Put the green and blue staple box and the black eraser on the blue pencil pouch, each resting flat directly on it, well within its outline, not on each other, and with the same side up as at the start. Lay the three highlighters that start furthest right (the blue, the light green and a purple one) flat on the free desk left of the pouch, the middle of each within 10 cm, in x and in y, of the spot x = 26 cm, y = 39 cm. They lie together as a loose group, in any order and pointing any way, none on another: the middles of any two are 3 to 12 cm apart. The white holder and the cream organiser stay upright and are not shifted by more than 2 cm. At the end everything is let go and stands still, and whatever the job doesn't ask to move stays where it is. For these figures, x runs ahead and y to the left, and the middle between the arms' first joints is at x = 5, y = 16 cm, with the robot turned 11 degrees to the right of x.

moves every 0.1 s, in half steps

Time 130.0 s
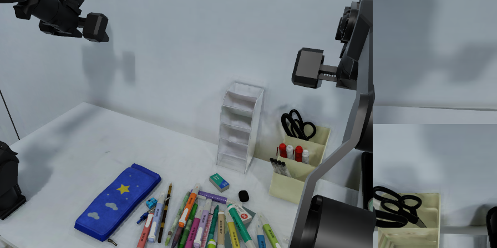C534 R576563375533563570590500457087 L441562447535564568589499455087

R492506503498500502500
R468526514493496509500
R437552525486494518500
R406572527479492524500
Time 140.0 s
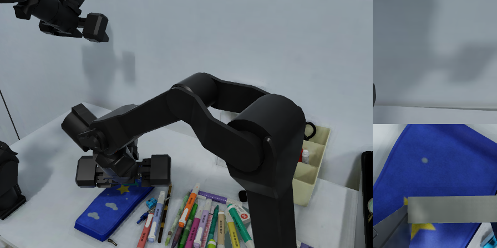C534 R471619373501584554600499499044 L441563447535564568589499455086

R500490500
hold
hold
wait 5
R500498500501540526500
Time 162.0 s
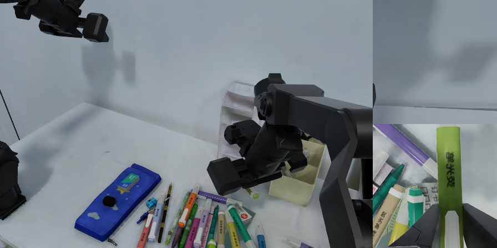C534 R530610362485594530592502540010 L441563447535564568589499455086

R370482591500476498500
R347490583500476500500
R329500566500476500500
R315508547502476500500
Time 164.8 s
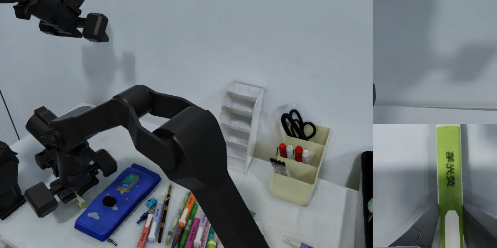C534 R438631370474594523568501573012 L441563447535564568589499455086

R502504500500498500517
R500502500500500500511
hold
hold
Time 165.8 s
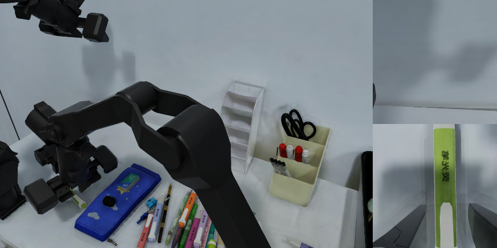C534 R439627369474594524568500573025 L441563447535564568589499455086

R505470495
R505470495
R506470497
R502478496
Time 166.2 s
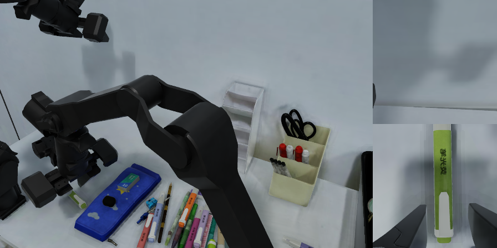C534 R439622368474594524568501573025 L441563447535564568589499455086

R502492498
hold
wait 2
R507496505
R533486514500506502500
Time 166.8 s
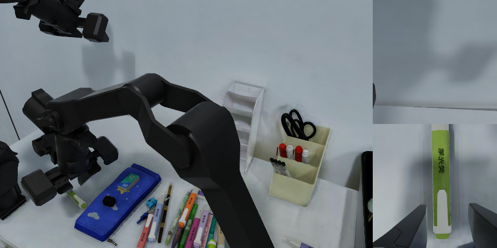C534 R441620369474594524568501573025 L441563447535564568589499455086

R571476529498514500500
R609468535498520500500
R641462537498524502500
R664462527498528502500
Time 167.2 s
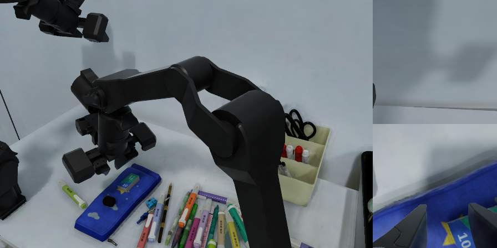C534 R464613376476594526579502562025 L441563447535564568589499455086

R680464511498534502500
R691470488498536502500
R691482466498538504500
R684494445498538504500
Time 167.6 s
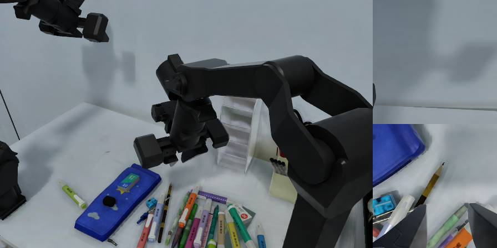C534 R501607373482593531592505540025 L441563447535564568589499455086

R666506427498540504500
R643518414500538504500
R622530408500538504500
R598538407500534504500
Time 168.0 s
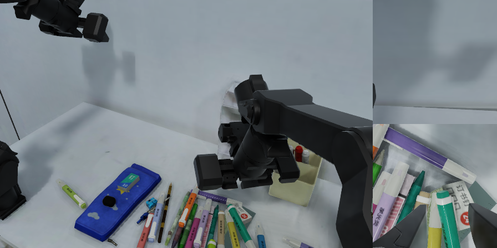C534 R529611356488593535599508514025 L441563447535564568589499455086

R575540414500532502500
R555542426500526502500
R539538442500522502500
R525530457500516502500
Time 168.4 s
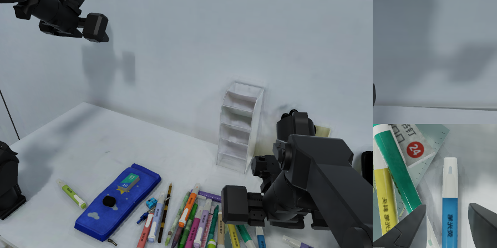C534 R539618342493593536599509496025 L441563447535564568589499455086

R513518473500510502500
R505508491
hold
hold
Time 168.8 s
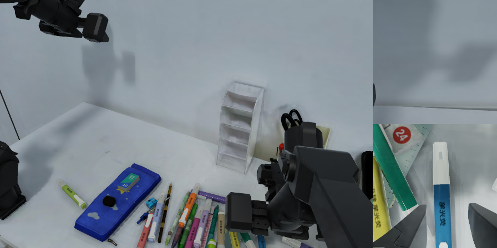C534 R540620340493593537599510493025 L441563447535564568589499455086

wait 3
R500510504
R499522508
R501528512
R501524508
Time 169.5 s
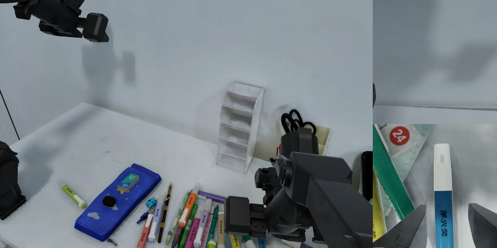C534 R540624341493593537599510494025 L441563447535564568589499455086

R501522510
R499524510
R499526512
R499526510
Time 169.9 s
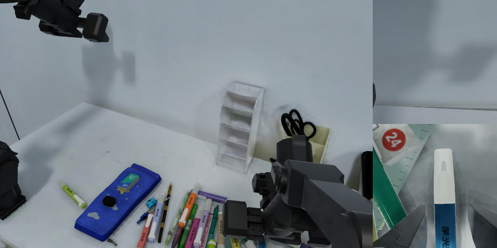C534 R540629343493593537599511494025 L441563447535564568589499455086

R499518508
R501510506
R500506502500500500482
R500502502500498498482
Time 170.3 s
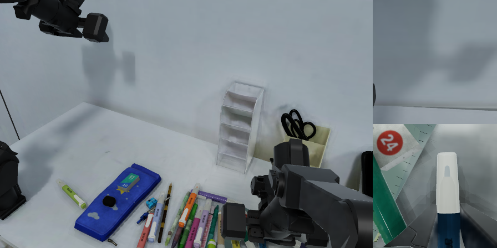C534 R539631344493593537599510494012 L441563447535564568589499455086

R500498502500498498494
hold
hold
hold
R502488496
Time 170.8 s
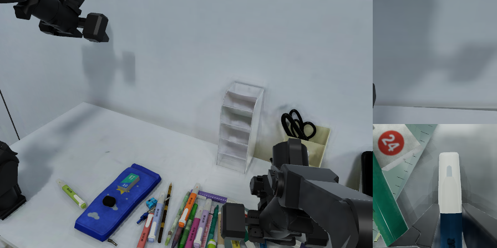C534 R539631344493593537599510494010 L441563447535564568589499455086

R501478490
R501472490
R501472490
R501472488
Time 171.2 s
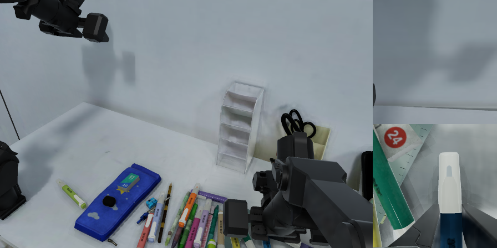C534 R540626342493593536599509494010 L441563447535564568589499455086

R503470490
R503470490
R501470490
R501480494
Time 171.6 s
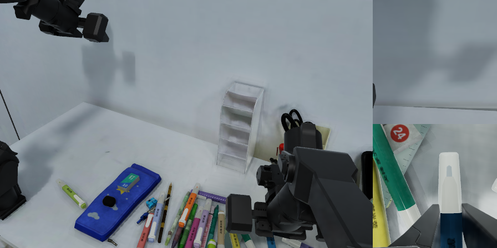C534 R540620339493593536599509494010 L441563447535564568589499455086

R500492498
hold
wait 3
R498496504
R497490512500498500500
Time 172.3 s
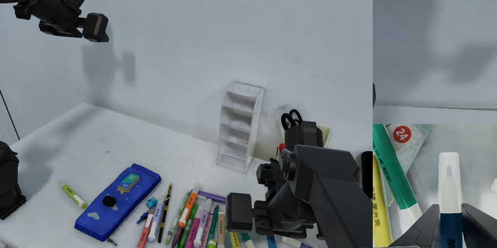C534 R540619340493593537599510495010 L441563447535564568589499455086

R491478523500492500500
R485468539500488500500
R478462550500484498500
R471456561500482498500
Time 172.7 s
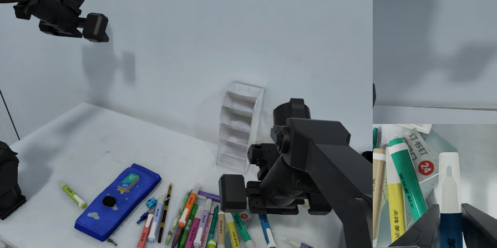C534 R537613348490593536600509504010 L441563447535564568589499455086

R461454574500480498500
R448454582500476498500
R435458589500474498500
R418462593500474496500
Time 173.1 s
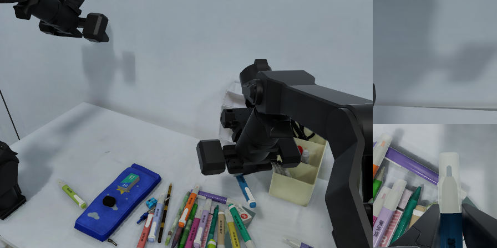C534 R526604365486593534598508521010 L441563447535564568589499455086

R402472595500472496500
R386482591500472498500
R371492585500470498500
R358502574500470496500
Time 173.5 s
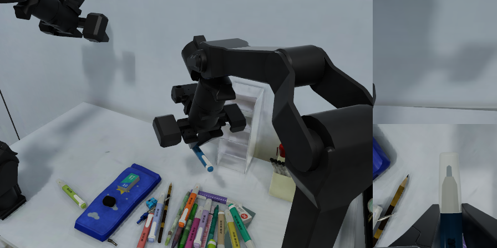C534 R502602383481593530591506540010 L441563447535564568589499455086

R348512563502472496500
R343522548502472498500
R343534532500472498500
R345538518502474498500
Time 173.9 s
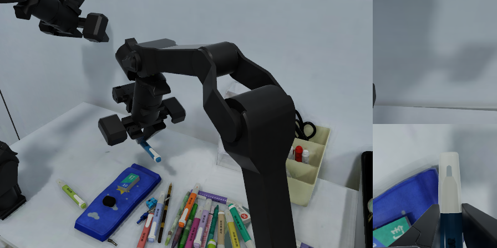C534 R471607391477594527582504558010 L441563447535564568589499455086

R353542501502476498500
R362542490502478498500
R379542484502480498500
R400540480500484498500
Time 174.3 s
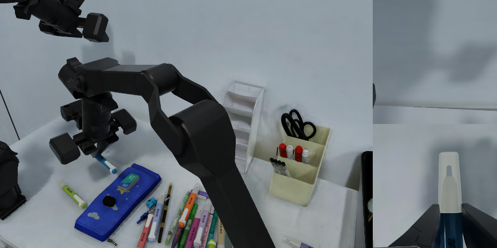C534 R445616389474594524572502570010 L441563447535564568589499455086

R422534479500488498500
R442524481502490500500
R467514488
R488506497
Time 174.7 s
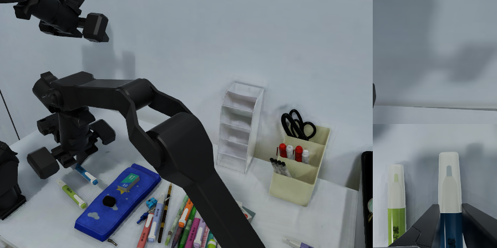C534 R435621386473594523568501574010 L441563447535564568589499455086

hold
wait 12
R498512504
R496524504
R495530505
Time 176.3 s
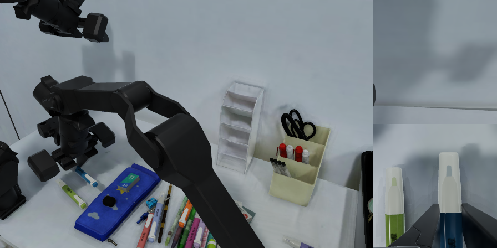C534 R434624386473594523568501574010 L441563447535564568589499455086

R494528503
R493528505
R495526505
R498526504
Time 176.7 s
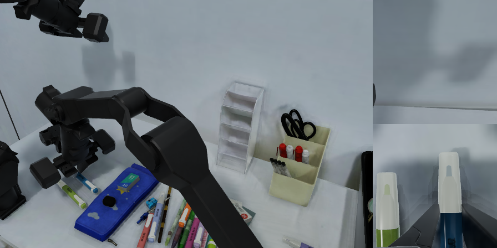C534 R433630387473594523568501574010 L441563447535564568589499455086

R496520502
R498512504498500500516
R500502502500500500517
R500502500500500500511
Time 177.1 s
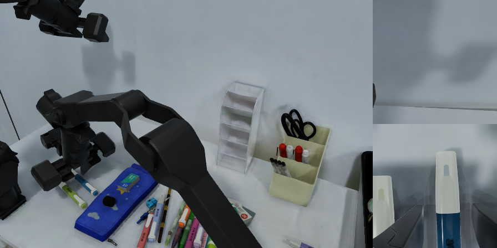C534 R433632387474594523568501573028 L441563447535564568589499455086

hold
hold
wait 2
R504488498
R505476495
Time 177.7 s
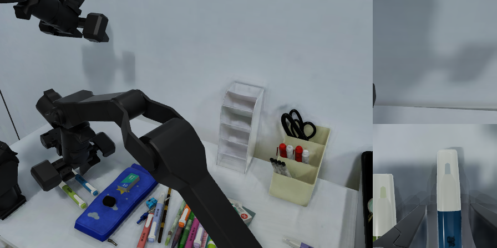C534 R433631387474594523568501573025 L441563447535564568589499455086

R504468496
R504470496
R505472495
R505470495
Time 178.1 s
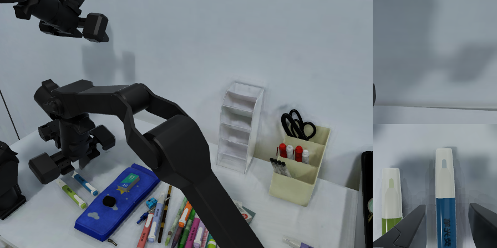C534 R434625386474594523568501573025 L441563447535564568589499455086

R504468496
R504478498
R502490500
hold
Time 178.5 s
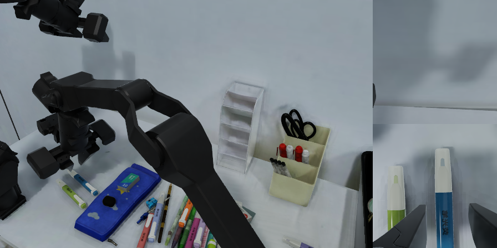C534 R435621386474594523568501573025 L441563447535564568589499455086

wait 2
R506496503500502500500
R523490511498512500500
R546480520498524502500
R573470529496536504500
R597464534496546504500
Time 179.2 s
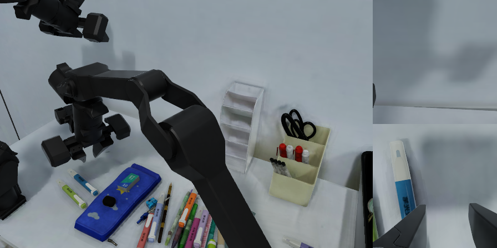C534 R445616390477594526580503560025 L441563447535564568589499455086

R617456534496556504500
R635454530495564505500
R652452522495572505500
R664452509497578508500
